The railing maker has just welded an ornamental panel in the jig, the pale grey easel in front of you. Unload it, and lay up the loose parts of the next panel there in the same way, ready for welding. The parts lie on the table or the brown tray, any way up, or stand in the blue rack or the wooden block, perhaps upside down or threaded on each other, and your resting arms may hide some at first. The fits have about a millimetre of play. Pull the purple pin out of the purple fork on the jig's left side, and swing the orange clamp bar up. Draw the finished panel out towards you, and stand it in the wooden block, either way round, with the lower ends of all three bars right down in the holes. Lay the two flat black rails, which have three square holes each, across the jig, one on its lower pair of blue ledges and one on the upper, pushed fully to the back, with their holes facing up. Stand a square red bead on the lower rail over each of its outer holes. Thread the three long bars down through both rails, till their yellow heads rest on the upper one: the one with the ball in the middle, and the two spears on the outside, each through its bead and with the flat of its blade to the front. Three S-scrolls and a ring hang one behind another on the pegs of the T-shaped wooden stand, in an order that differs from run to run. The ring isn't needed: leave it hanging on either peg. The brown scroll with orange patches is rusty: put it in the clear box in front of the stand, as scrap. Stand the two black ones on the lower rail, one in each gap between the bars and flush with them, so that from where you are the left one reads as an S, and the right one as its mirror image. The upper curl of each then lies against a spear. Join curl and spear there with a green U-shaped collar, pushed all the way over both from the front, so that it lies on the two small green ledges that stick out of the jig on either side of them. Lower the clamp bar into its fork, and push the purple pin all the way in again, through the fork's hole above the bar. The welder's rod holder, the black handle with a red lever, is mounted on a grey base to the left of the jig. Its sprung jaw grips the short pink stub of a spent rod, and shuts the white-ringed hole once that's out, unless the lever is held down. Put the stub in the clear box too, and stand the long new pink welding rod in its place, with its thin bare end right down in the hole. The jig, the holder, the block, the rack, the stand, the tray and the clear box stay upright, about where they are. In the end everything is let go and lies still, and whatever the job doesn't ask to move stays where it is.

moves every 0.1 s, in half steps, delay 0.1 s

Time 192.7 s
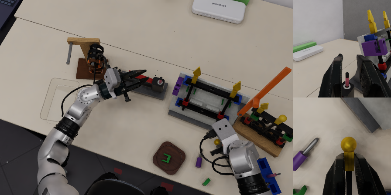C569 R558722293488594532590497543013e564672240 L502688340593484533534504406019e435693283

R470410545539508524490
R472386557551514524490
R480370561559520521490
R493358556563522509490
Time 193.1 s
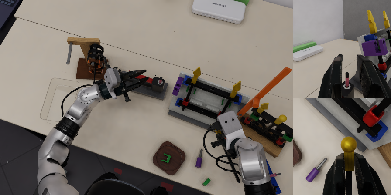C569 R555705302482580558594497534013e565671238 L502688340593484533534504406019e435693283

R502350551563522498490
R506348545560520489490e501480508
R503350542555516486490e499468515
R490354548550514490490
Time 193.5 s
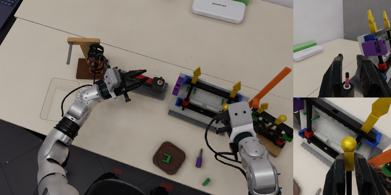C569 R556679311496554584597481517013e564670241 L502688340593484533534504406019e435693283

R482362554548514497490
R481374563544520505490
R485382569543528512490
R491398584541540519490e449476576
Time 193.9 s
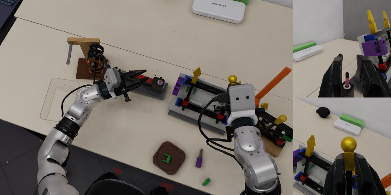C569 R552655323505527596598478501013e559666251 L502688340593484533534504406019e435693283

R503412595541550525490e437478577
R516448588531554525490
R522476577523552521490
R526500542513538512490
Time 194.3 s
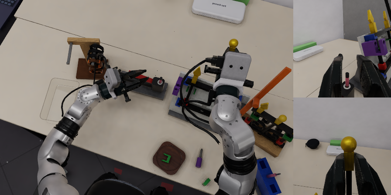C569 R552644339531511594595496469013e550664262 L502688340593484533534504406019e435693283

R514514516508522505490
R503506501506508500490
R490498502
R487490500
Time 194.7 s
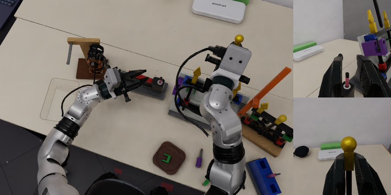C569 R555647341540510591592499460013e546665265 L502688340593484533534504406019e435693283

R488492502
R488494502
R490494502
R490494502
R490494502
R488494502
R490494502
R490496502
R490496502
R492496501
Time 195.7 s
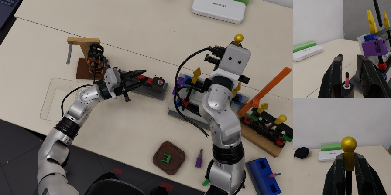C569 R554646341540509591592499460013e546665265 L502688340593484533534504406019e435693283

R492496503
R492496503
R492498503
R492496503
R494496502
R492498503
R492496501
R494496500
R492496501
R492496503
R492498503
R492498503
R490498502
R487498500502496499490
R487500500
R489502500
R489500500
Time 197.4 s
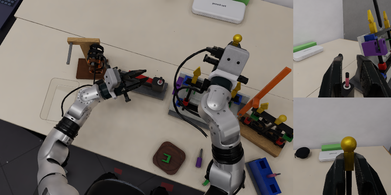C569 R553647340540509591592499460013e546666265 L502688340593484533534504406019e435693283

R490496502
R492494501
R492496501
R490496502
R492496501
R492496501
R490496502
R492496501
R492496501
R490496502
R492496501
R492496501
R492496501
R492496501
R490496502
R492498503
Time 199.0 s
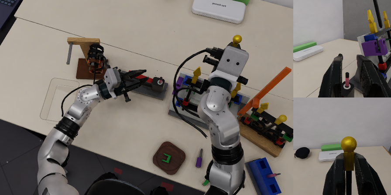C569 R553647340539508592592499461013e546666265 L502688340593484533534504406019e435693283

R494498502
R494498502
R494498502
R494498502
R494498502
R494498502
R494498502
R496498501
hold
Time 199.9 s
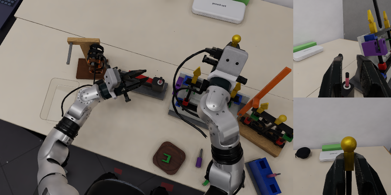C569 R553647340539508592592499461013e546666265 L502688340593484533534504406019e435693283

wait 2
R499498498
hold
R499506496
R498512494
R499512496
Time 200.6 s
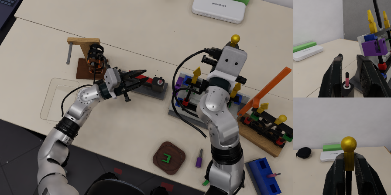C569 R552648340538508592592499462013e546667265 L502688340593484533534504406019e435693283

R500514496
R500516494
R500516494
R500514496
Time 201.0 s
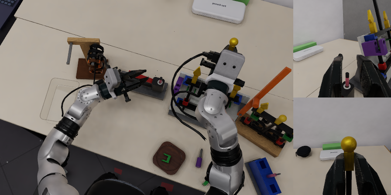C569 R552650339538508592592499462013e547669265 L502688340593484533534504406019e435693283

R500516496
R500516496
R500522496
R500526496
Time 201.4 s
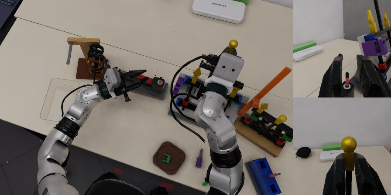C569 R552650339539506592592499461013e547671264 L502688340593484533534504406019e435693283

R499524496
R499516496
R499518496
R499518496
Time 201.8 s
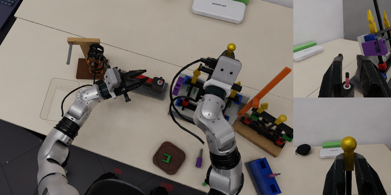C569 R551654338538508592592499462013e547673263 L502688340593484533534504406019e435693283

R498516494
R498518494
R499516496
R499516496
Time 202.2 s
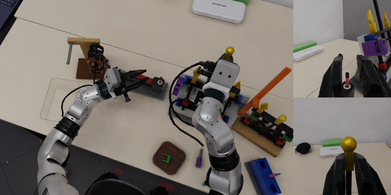C569 R551656337539508592592499461013e548675263 L502688340593484533534504406019e435693283

R498518494
R499516496
R499516496
R498518494
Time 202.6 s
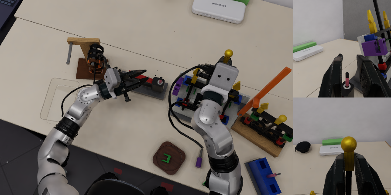C569 R551658337539508592592499461013e548677262 L502688340593484533534504406019e435693283

R498516494
R498516494
R499518496
R499516496
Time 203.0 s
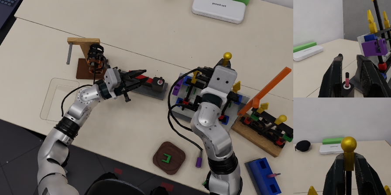C569 R551661336538508592592500461013e548679261 L502688340593484533534504406019e435693283

R499514496
R498518494
R499516496
R499516496
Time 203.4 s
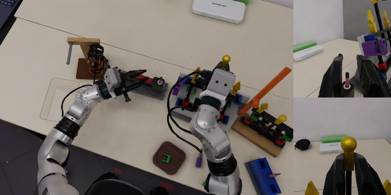C569 R550663335539508592592500461013e548681260 L502688340593484533534504406019e435693283

R498516494
R498518494
R499520496
R499518496
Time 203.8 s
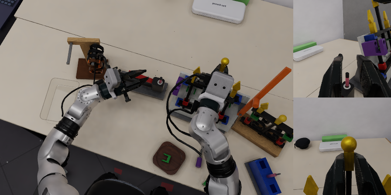C569 R550665334539508592592500461013e548683259 L502688340593484533534504406019e435693283

R499516496
R499522496
R498526494
R499522496
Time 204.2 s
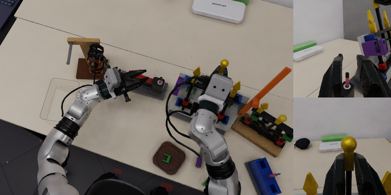C569 R550667334539507592592500461013e548684258 L502688340593484533534504406019e435693283

R498520494
R498518494
R498520494
R499518496
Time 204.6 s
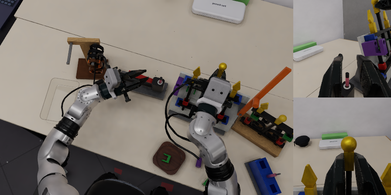C569 R549669333539508592592500461013e549686257 L502688340593484533534504406019e435693283

R498518494
R499518496
R498522494
R498522494
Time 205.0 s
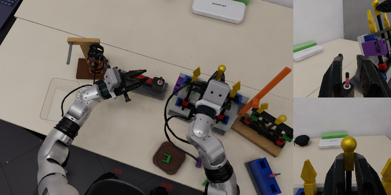C569 R549671332539507592592500461013e549688256 L502688340593484533534504406019e435693283

R498522494
R499520496
R498522494
R499520496
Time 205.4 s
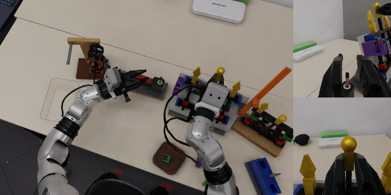C569 R549673332539506592592500461013e548689255 L502688340593484533534504406019e435693283

R496524495
R496524495
R496524495
R496524495
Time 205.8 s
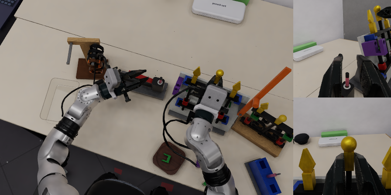C569 R549675331539506592592500461013e548691254 L502688340593484533534504406019e435693283

R496528495
R496524495
R496524495499498498490
R496526495
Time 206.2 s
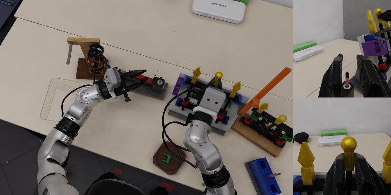C569 R548677330539506592592500461013e548692252 L502688340593484533534504406019e435693283

R496524495
R496524495
R497526492500500500490
R498524494
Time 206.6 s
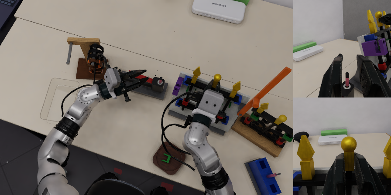C569 R548679329539505592592500461013e548693251 L502688340593484533534504406019e435693283

R499518496
R497514499
R497512499
R497512499
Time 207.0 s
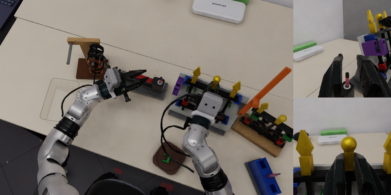C569 R548680329540504592592500460013e548694250 L502688340593484533534504406019e435693283

R499512498
R499512498
R497512499
R497512499
R499512498
R497512499
R497512499
R499512498
R499512498
R497512499
R497512499
R499512498
R499512498
R497512499
R497512499
R499512498
R499512498
R497512499
R497512499
R499512498
R499512498
R497512499496498501522 L484512502507488508500
R497512499496498501522 L467524502513474517500
R496512484496500501516 L449532502521462528500
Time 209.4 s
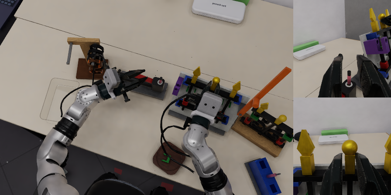C569 R548680329539504592592500461031e548695250 L498690341591488540541508409019e432693281

R493512469 L445530501523456534500
R489508459 L434522505528452541500
R490502457 L425518511530450546500
R493500470 L417514512533452550500
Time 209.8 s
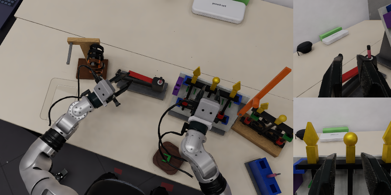C569 R545681324538505592592500462033e548696248 L486696342577502563559534427019e422691274

R498502484 L410514510535452553500
R504506492 L406518505539454554500
R505508496 L405520503543454552500
R505508496 L410520504546454545500
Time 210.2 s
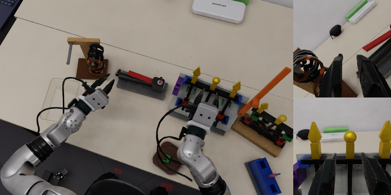C569 R544680323538505592593500462033e548697247 L469700343555507584560567455019e415688269

R505508496 L416520503548454538500
R503508497 L427516504543458529500
R503508497 L434516505539460524500
R505508496 L456512503523474517500
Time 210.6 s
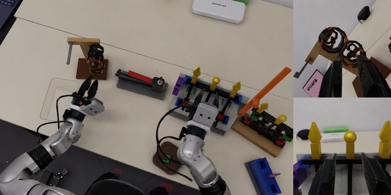C569 R544680323538505592592500462033e548697247 L456701344531491594554584490019e415690265

R505508496 L477510500510488511500
R503508497 L489504500502496506500
R505508496 L493506498
R505508496 L493506498
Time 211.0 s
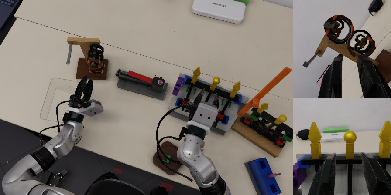C569 R544680323538505592592500462033e548697247 L454702345527488596551586496019e416691265

R503508497 L495506498
R505508496 L495506498
R505508496 L495506498
R503508497 L495506498
R505508496 L495504498
R505508496 L495504498
R503508497 L495506498
R505508496 L495506498
R505508496 L495504498
R503508497 L495504498
R505508496 L495504498
R505508496 L495506498
R505508496 L495504498
R505508496 L496504500
R505508496 L496504500
R503506497 L496504500
R502504499 L496504500
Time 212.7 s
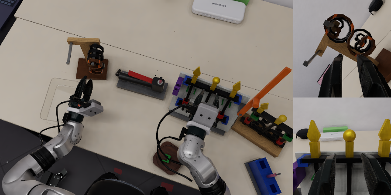C569 R544681322538506592592500462033e548697247 L454702345527488596551586496019e416691265

L496504500
L497504499
L497504499
L497504499
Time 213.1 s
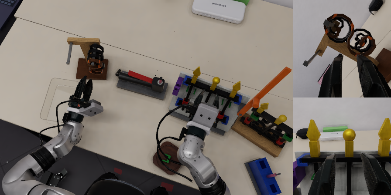C569 R544681322538506592592500462033e548697247 L454702345527488596550586497019e416692265

L505498513500500500500
L510494528502502499500
L511496524
L508500523
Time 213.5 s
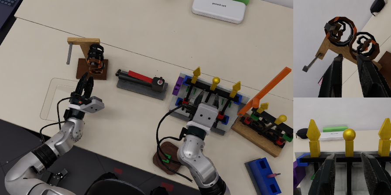C569 R544681322538506592592500462033e548697247 L455701348527486595551586498019e417692267

L508500523
L509496524
L505500513
L504502511
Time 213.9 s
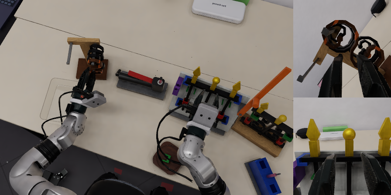C569 R544681322538506592592500462033e548697247 L456700352527487595550586497019e419692270

L507500512
L507498512
L505500507
hold
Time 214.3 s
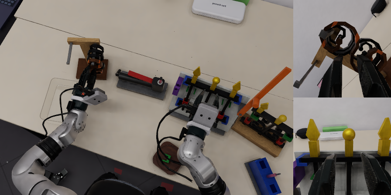C569 R544681322538506592592500461033e548697247 L456700353527487595550586497019e420693271

L503500501502500499481
L503498501502500499481
L503498501502500499494
L503496501
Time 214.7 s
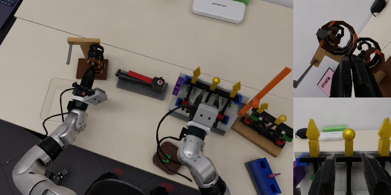C569 R544681322539506592592500461033e548697247 L457701353527487595550586497003e421693271

L503496501
L502496499
L500492500
L499488498
L499486496
L497488497
L497492499
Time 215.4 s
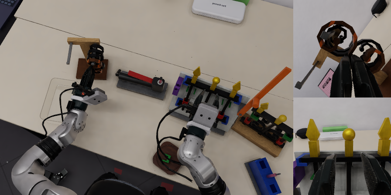C569 R544681322539506592592500461033e548697247 L457699353528486595550587498003e420692271

L497496499
hold
hold
hold
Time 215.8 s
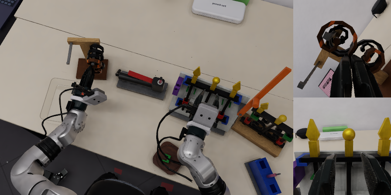C569 R544681322539506592592500461033e548697247 L456699353528486595550587498003e420692271

hold
hold
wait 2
L502498499
L501498497
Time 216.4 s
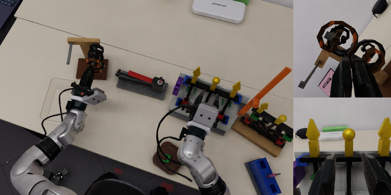C569 R544681322539506592592500461033e548697247 L456699353528486595550586498003e419692270

L500498489
L498500484
L499498481
L500496483
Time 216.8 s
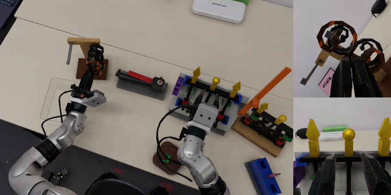C569 R544681322539506592592500461033e548697247 L456699350528487595550587497003e418692269

L502496482
L499498481
L501498480
L501498478
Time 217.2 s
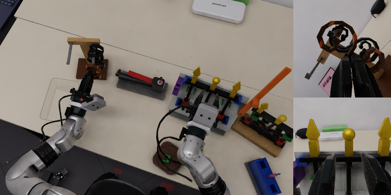C569 R544681322539506592592500461033e548697247 L456699347527487595550586497003e417691267

L500496472
L500496466
L497500469492500503498
L494506472483500506498
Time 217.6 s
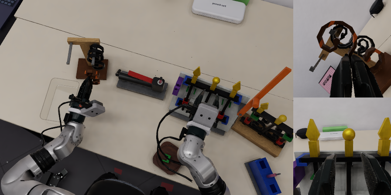C569 R544681322539506592592500461033e548697247 L455699342527488595550587496003e414689264

L486516484466502511498
L482522492449502512498
L475522501433502508498
L470522505422500503498
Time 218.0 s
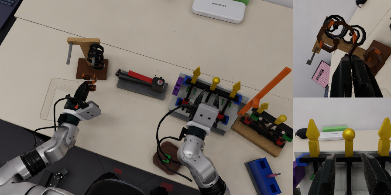C569 R544681322539506592592500461033e548697247 L452702340528517594543586472003e410681264

L462522506415496495498
L458520503412492488498
L450520497413482483498
L446522488412476481498
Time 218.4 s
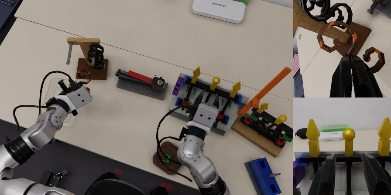C569 R544681322539506592592500461033e548697247 L446704340529559575546560435003e410670269

L435530473413468483498
L423542460410462487498
L415548455418458492498
L409550455425454500498
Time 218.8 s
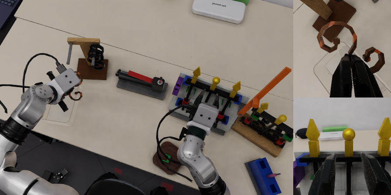C569 R544681322539506592592500461033e548697247 L438707336527586543562518424003e414665275

L414558457439460508498
L425556466452466509498
L449566476473478508498
L471568490489488504498
